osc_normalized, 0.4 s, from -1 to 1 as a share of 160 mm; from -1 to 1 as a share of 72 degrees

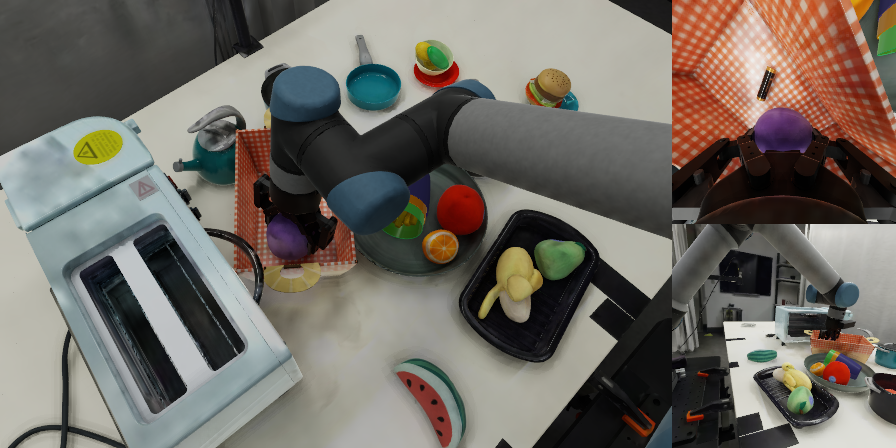R 694 105 43, 0 18 -98, -96 -26 -5, 71. Camera 410 249 677, 35 -30 -89, -65 -76 0

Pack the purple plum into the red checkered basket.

[0.000, 0.002, 0.007, -0.004, 0.002, 0.002, -0.99]
